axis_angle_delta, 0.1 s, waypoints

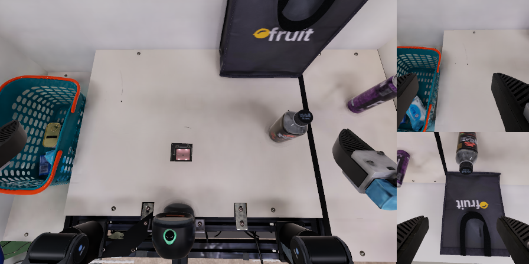R 201 -288 483, 76 -3 -65, 1 100 -3, 96. L 211 288 489, 78 -2 -62, -2 -100 1, 87. Camera 141 -25 731, 28 1 -96, 1 -100 -1

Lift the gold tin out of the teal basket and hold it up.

left position: 2.5 2.4 -2.4; rotation: 0.54 0.77 0.33 6.5; gripper: 7.6
